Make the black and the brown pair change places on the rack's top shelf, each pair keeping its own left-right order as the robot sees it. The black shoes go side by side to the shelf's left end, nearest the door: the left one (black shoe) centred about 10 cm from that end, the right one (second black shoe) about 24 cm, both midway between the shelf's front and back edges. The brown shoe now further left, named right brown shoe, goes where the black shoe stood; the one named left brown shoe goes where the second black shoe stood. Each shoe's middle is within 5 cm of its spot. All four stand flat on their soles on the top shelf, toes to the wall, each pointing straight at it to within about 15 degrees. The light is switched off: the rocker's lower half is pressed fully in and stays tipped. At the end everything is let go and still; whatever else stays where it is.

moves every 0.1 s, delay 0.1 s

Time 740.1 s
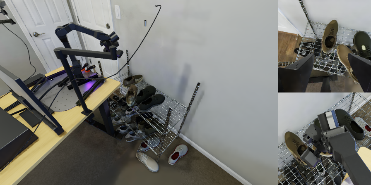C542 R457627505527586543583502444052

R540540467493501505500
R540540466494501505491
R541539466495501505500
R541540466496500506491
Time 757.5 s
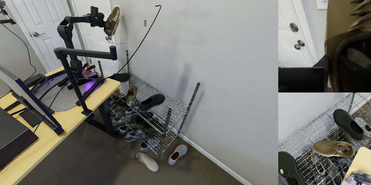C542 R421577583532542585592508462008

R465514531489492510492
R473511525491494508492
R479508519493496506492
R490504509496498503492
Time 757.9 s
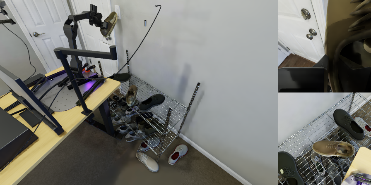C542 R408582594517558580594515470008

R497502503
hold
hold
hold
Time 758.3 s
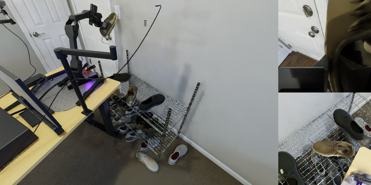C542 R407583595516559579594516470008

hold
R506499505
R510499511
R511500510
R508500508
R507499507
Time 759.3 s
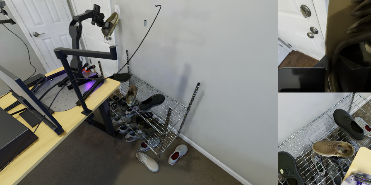C542 R411584600514561578594516471007

R486498481
R494494471505503496493
R505492464507505494493
R529487461511508490493
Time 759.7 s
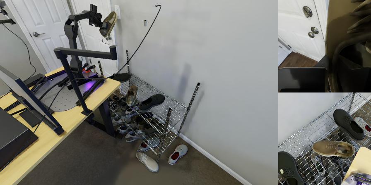C542 R409581590520555581594513468007

R543482461514510488493
R549480461516510487493
R549481461516511487493
R547481463515510488493
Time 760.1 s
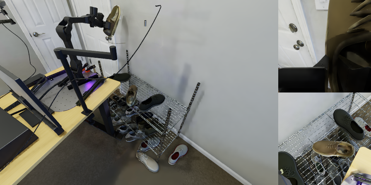C542 R428574574540532586590505456007

R544481464514509488493
R534486472511507491493
R525490479508505493493
R512495490504502497493
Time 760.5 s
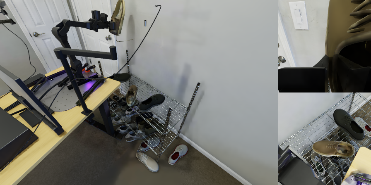C542 R442568564551513585585501448007

R504499497
hold
hold
hold
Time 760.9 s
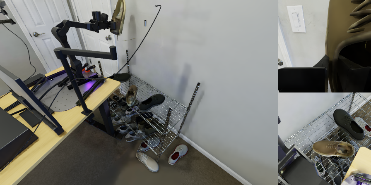C542 R444567562552510585585501448007

hold
R506511492498503502493
R511522486496505504493
R517538477493507507493
R522547470492509509493
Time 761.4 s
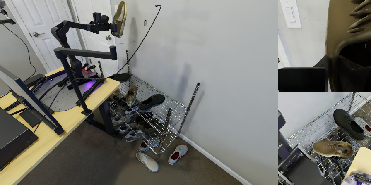C542 R447573558555515582583502444007

R524552467491511509493
R524553466490511509493
R524552467490510509493
R525553466490511510493
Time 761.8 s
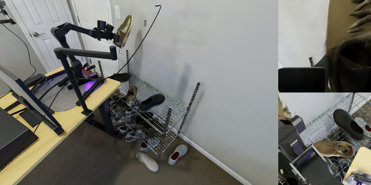C542 R456593545564532570573504432007

R526553466490510511493
R526551467491508511493
R528551467491506511493
R529551467491504511493
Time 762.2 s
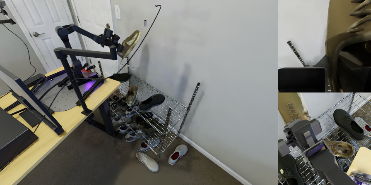C542 R466614531566551556563505422007

R530550467491503512493
R531548468491502513493
R532548469492499514493
R534547469493498514493
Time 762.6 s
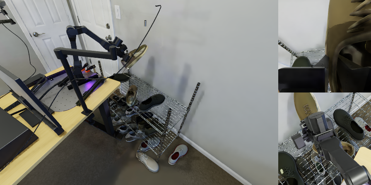C542 R480636516555569546559506419007

R536546469493496515493
R537543470493495515493
R537543469492495516493
R538543469490495515493
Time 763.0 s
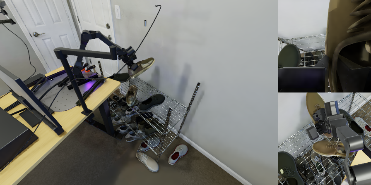C542 R493651505539582542561511422007

R535546471491494515493
R533548474493494514493
R525549480495495510493
R518548486497495506493
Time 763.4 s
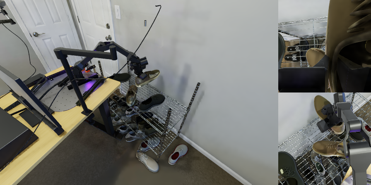C542 R507673492518592534565515425007

R510550493498496502493
R506551497499497500493
R502552499499498499493
R502550500498498497493
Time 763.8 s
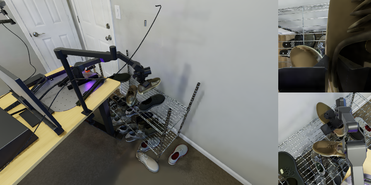C542 R510693491515593533568515428007

R500539500498499498493
R500530501
R501522501499500499493
R501520500
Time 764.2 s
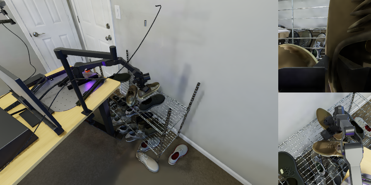C542 R510705491517593532569512429007

R500512500500500500520
R499503501500499501520
R498502501500499501518
R496503500
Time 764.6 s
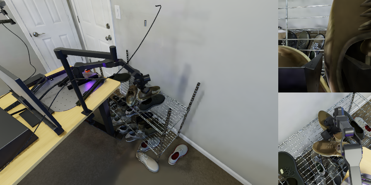C542 R511708490518593531569510429027

R497503500
R497503500
R498502500
R499502500
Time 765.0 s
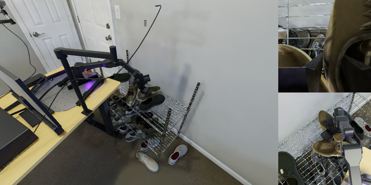C542 R511709491517593531569511429027

hold
hold
hold
R497486495
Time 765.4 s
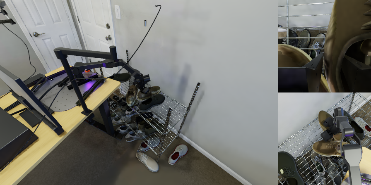C542 R511709491517593531570511429027

R494472491
R492460481500501499500
R492453474500502498500
R499470455500507496500
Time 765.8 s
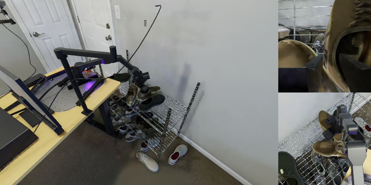C542 R508695484518593531569511428027

R506490439500511494500
R510501433500513493500
R510503433499512493500
R509502449499509494500
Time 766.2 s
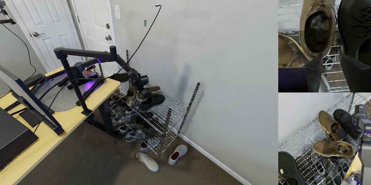C542 R511692459531591527557505418027

R506502462500507496500
R503502482500504498500
R501501495
hold
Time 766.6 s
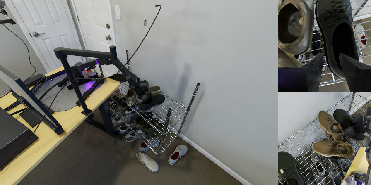C542 R513693450537590525552502415027

hold
hold
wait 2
R505510501500499499500
R512519501499498498500
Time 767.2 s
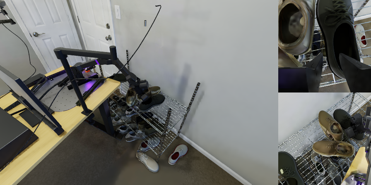C542 R513694450537590525552502415027

R513526503
R512527505499499499500
R512525505
R511524506
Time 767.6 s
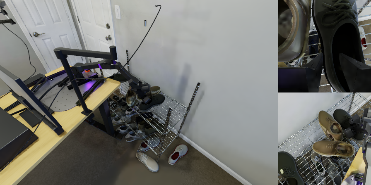C542 R518705452538589524554500416027

R510521506
R509519505
R505511503500500500472
R502504501500500500472
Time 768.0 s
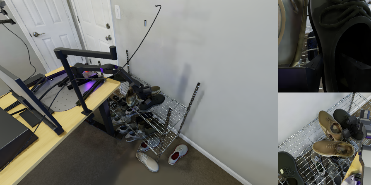C542 R521712454538589525554500416020

R500501499500500500487
R500501498499500500492
R500501497499500500492
R500500498499501500492
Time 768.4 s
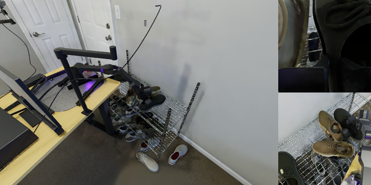C542 R521712455538589525555501416007

R500487498501500501492
R499475499503499502493
R499459500503499503493
R500448502502500503494
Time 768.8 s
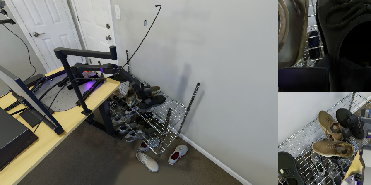C542 R520707453535590525554503416005

R501444504502499503494
R500445503502500504494
R499455502501500503494
R500465502
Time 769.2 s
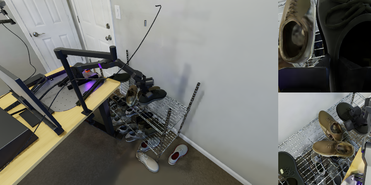C542 R521686453530591527554507416005

R501481503
R501493503
R501498502
R501498502
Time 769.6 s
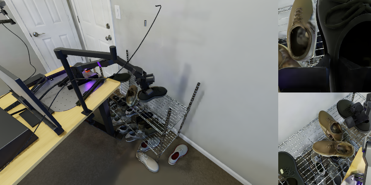C542 R521680453530592527553508416005

R501497502
R501497502
R501498502
R501499502
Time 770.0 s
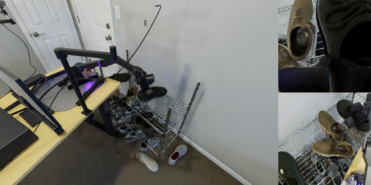C542 R521680453530592527553508416005

hold
hold
hold
R491500511
R482501520501499500495
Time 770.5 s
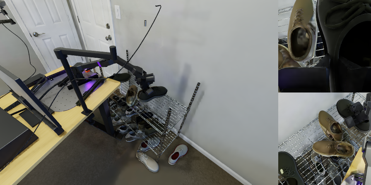C542 R520680454530591527554508416005

R470502535501497500495
R463502544502496500495
R460502548502496500495
R459502550502496501495
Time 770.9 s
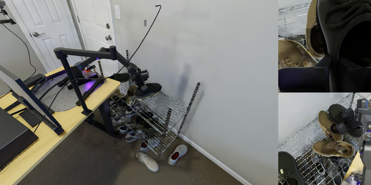C542 R506680471528591531558510419005

R458502550502496501495
R458501550503496500495
R458501550503496500495
R459500549503496500495
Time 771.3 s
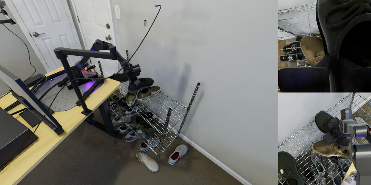C542 R491680488526590535561512422005

R459500549502496500495
R459500550502496500495
R459501549502496500495
R458502549503496500495
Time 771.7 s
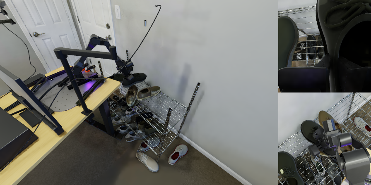C542 R475680508524589539566515426005

R462511545502497500495
R466520541502497500495
R478535526
R488544515
